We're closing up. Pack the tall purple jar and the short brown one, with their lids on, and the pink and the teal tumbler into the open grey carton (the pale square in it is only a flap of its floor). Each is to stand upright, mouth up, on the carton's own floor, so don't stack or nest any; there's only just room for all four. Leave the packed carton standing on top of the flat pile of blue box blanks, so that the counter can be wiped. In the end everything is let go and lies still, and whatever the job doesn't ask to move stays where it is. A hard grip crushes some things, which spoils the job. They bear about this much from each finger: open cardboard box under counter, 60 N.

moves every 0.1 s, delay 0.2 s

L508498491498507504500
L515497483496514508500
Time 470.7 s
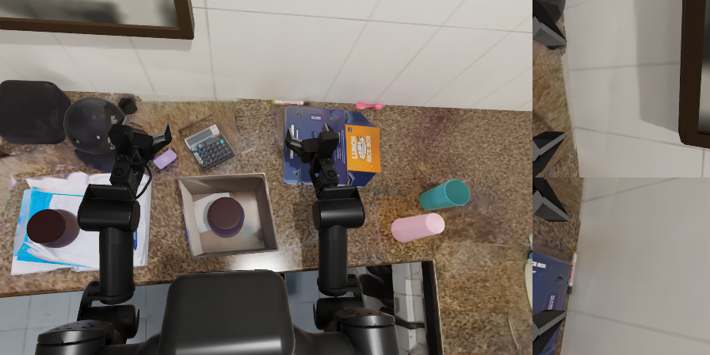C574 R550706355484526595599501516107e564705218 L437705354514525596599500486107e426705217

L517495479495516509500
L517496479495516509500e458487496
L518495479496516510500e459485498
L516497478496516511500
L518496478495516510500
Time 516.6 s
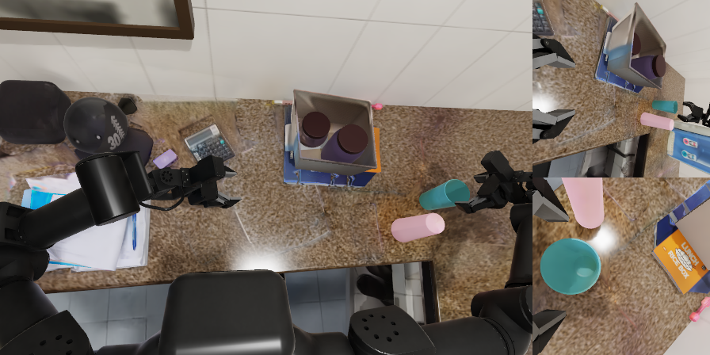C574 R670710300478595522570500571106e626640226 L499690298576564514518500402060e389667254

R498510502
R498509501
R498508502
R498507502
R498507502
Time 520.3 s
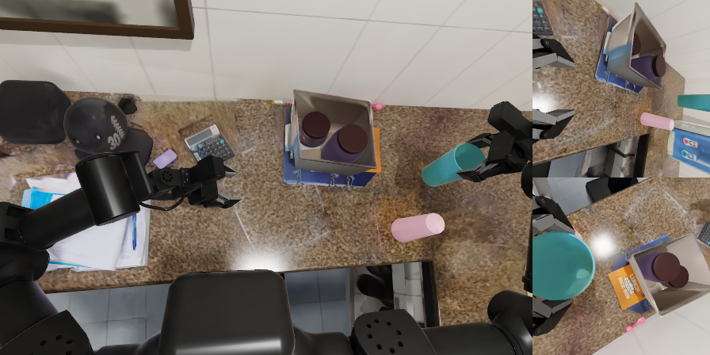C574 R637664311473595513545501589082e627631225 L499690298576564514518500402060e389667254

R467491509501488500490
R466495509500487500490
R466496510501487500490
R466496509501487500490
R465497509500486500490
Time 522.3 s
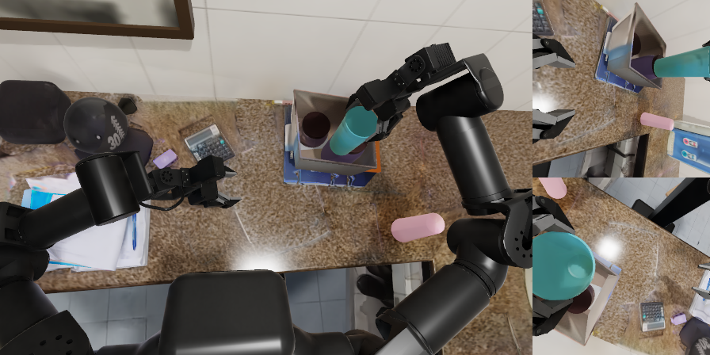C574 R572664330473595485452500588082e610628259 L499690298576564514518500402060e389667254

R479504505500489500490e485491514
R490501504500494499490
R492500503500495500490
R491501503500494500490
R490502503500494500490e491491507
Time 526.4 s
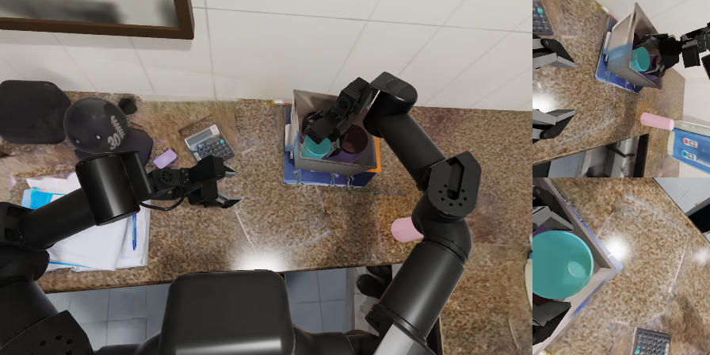C574 R559708335480596479430501572095e596634272 L499690298576564514518500402060e389667254

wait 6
R502486503
R505472507
R512468504505500496500
R517473497510500493500
R521485487512499490500
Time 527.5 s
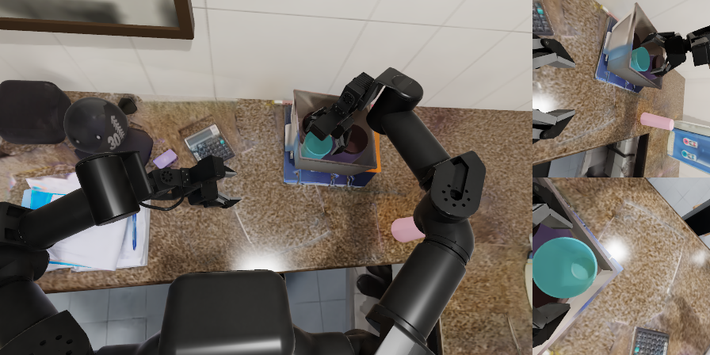C574 R562701335483597481431502572095e599631270 L499690298576564514518500402060e389667254

R522495482514499488500
R520500478514498488500
R520500478514499489500
R521500478514499488500
R521501478514499488500
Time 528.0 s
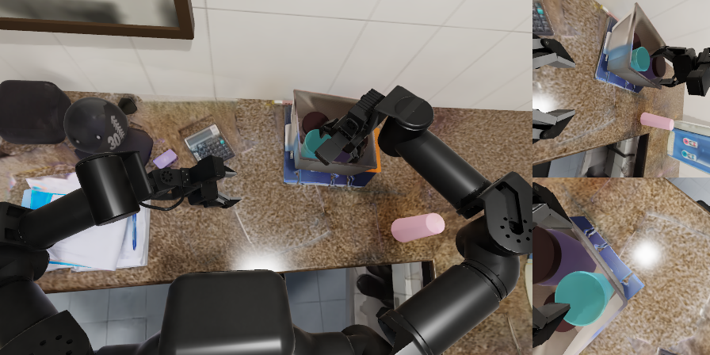C574 R572699328504600502430501572095e612625257 L499690298576564514518500402060e389667254

R520502478513499488500
R520502477513499488500
R520502477513499488500
R520504476513500489500
R521505475513500489505
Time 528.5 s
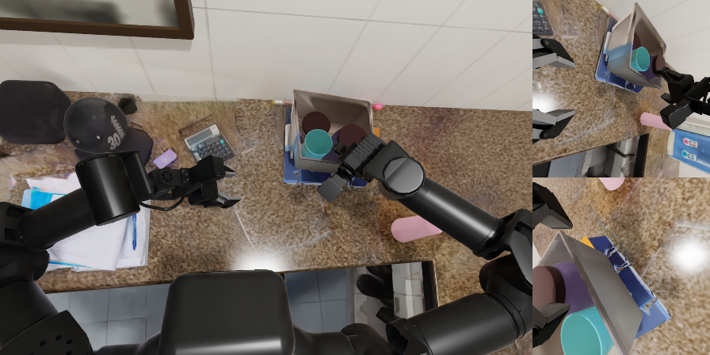C574 R584700318528592527429500571095e622628240 L499690298576564514518500402060e389667254

R523507472512500488505
R523507471511500489500
R524508471510500489500
R525508471509501490500
R525509470508501491500
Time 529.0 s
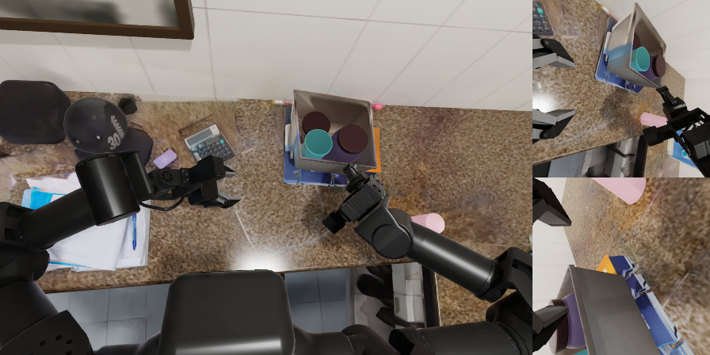C574 R597700305549571551429499570100e627635221 L499690298576564514518500402060e389667254

R526509471507501492500
R526509471507500493500
R526508471506501494500
R526509470505501494500e499491471
R526507472505501494500e498488476
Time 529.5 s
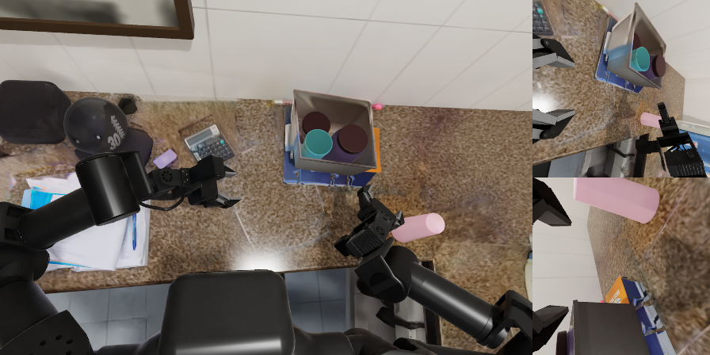C574 R609703291558554561428499570100e628637202 L499690298576564514518500402060e389667254

R527509471504501494500
R527508472505501494505
R528508471505501493505
R517507482502501496500
R515506484501501497500
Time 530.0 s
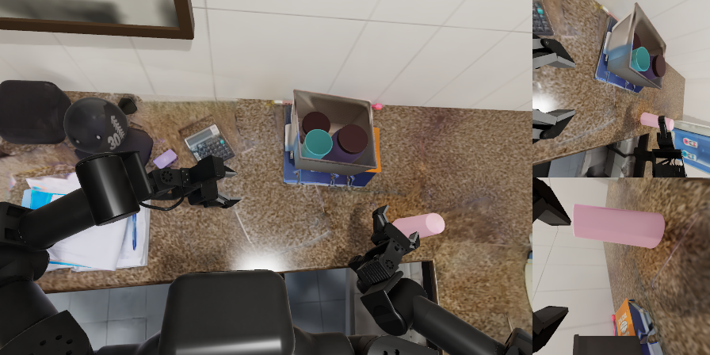C574 R620704280563540566428498570102e626634190 L499690298576564514518500402060e389667254

R515502485504500496500
R518505482503501496500
R510504490
R508503492501500498500e501498501
R508501493502500498500e501498502
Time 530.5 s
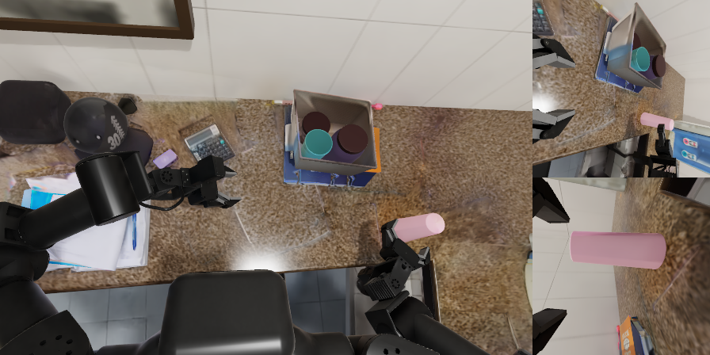C574 R627706271566533568429499570105e624633185 L499690298576564514518500402060e389667254

R509504491501500498500
R507502493
R506502494501500498500
R506501495
R507502495501501499500
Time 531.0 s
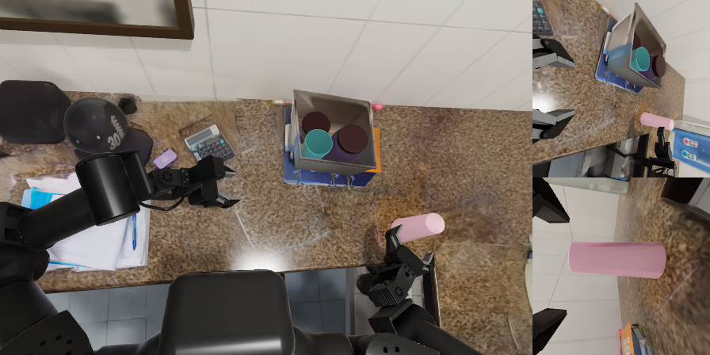C574 R630707268567529569428500570105e624633184 L499690298576564514518500402060e389667254

R506501496502501499500
R504501497
hold
hold
hold
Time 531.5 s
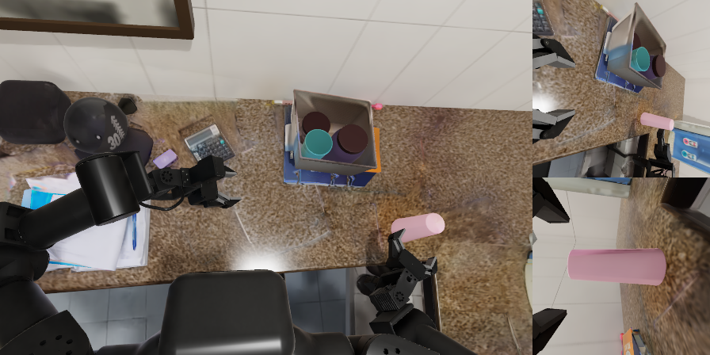C574 R632707265567526569429499570105e624634184 L499690298576564514518500402060e389667254

hold
R510503509
R520506518
R521505523
R517504520
R513503517
R506501510
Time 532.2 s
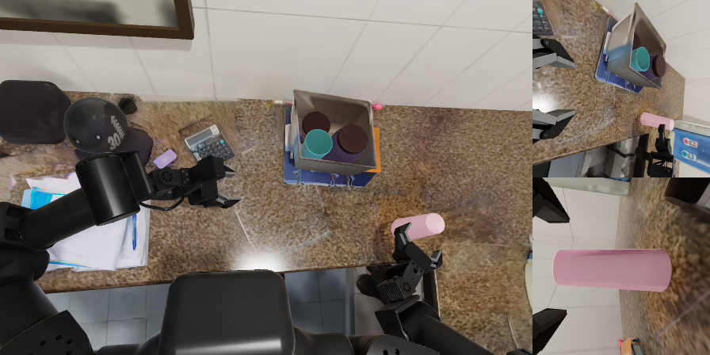C574 R640710271568527568429500571105e625635187 L499690298576564514518500402060e389667254

R505501509
R506502509
R506502509
R505501508
R504501507
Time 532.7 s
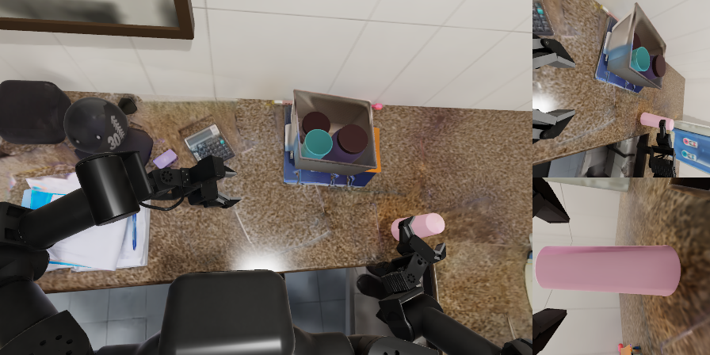C574 R644712275568526569429500570105e626636191 L499690298576564514518500402060e389667254

R504501507
R504501507
R504501506
R502500504500499500460
R500499503500499500460
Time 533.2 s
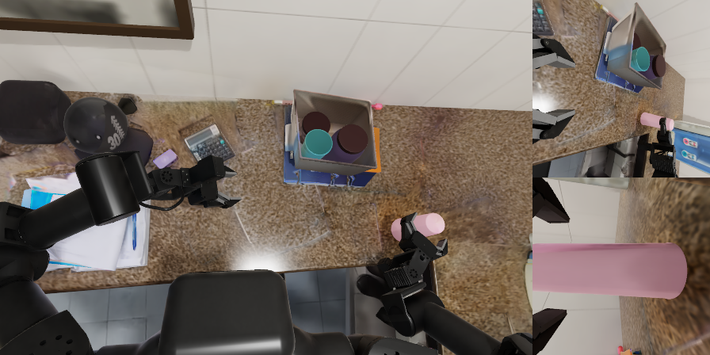C574 R647712278568526569429500570105e626637193 L499690298576564514518500402060e389667254

R500500501500500500460e501498505
R500500500500500500468e501499505
R500501500499500500481
R500501500499500500481
R500501500500500500481
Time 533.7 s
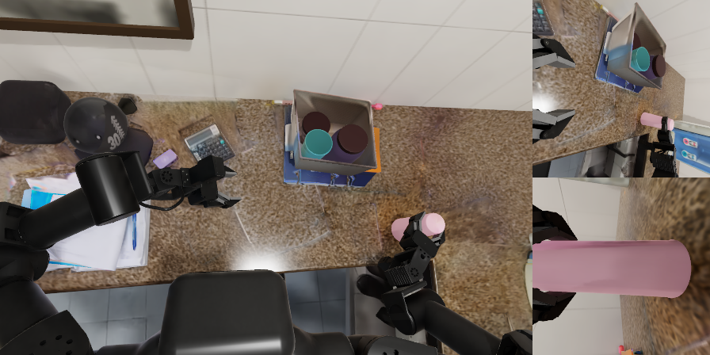C574 R647712279567526569428499570064e627636194 L499690298576564514518500402060e389667254

hold
hold
hold
hold
R499486500
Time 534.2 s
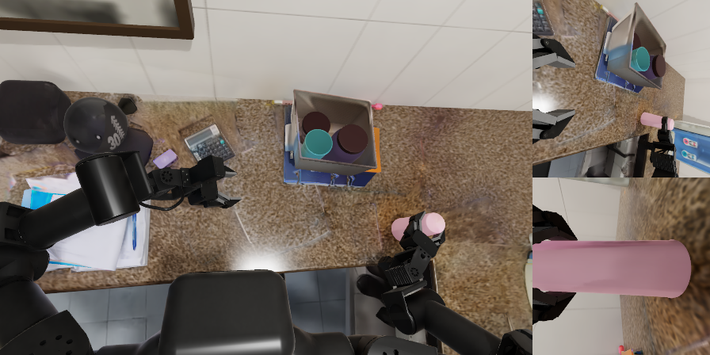C574 R647712279567526569428499570064e627636193 L499690298576564514518500402060e389667254

R499472500499501501490
R495474501498504508490
R489483504496506513490
R485490506495505515490
R485493507495505515490
R486496506494506514490
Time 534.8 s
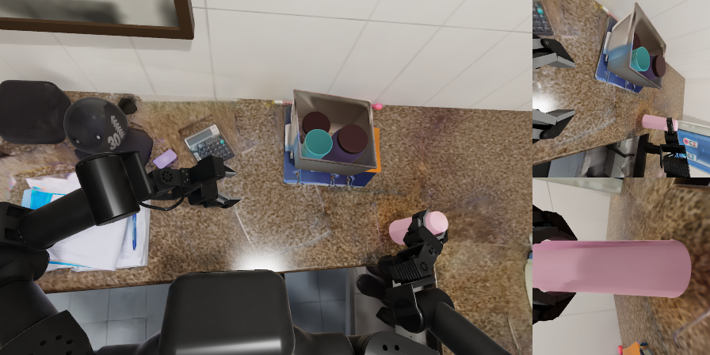C574 R644706279567541562433495574064e624630184 L499690298576564514518500402060e389667254

R487498507495506514490
R490500508496506515490
R492502507495506515490e502496506
R494504507495506514490e502497508
R494508506494505514490
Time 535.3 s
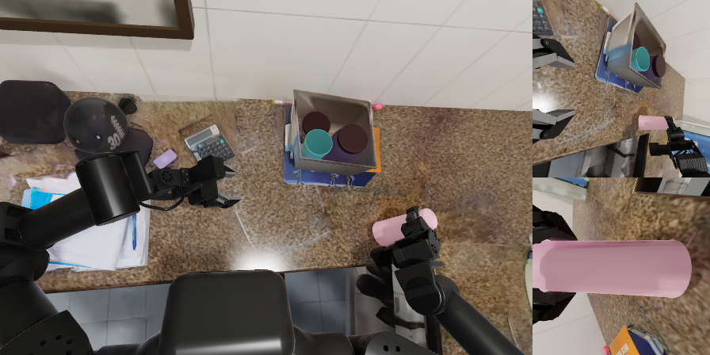C574 R637709280558566548446487583064e624628184 L499690298576564514518500402060e389667254

R496510505495506514490
R497509507496506514490
R497510506495506515490
R497509507494506515490
R497509507495506514490
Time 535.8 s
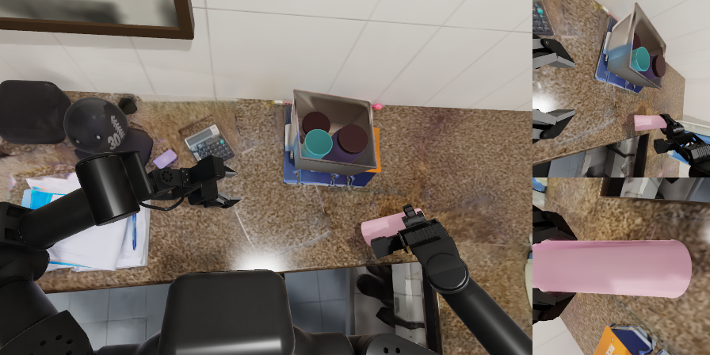C574 R633716280540585533460484590064e625629188 L499690298576564514518500402060e389667254

R498510506495506514490
R497511505494506514490
R498510507494507514490
R497511506494507515490
R498512505494506514490
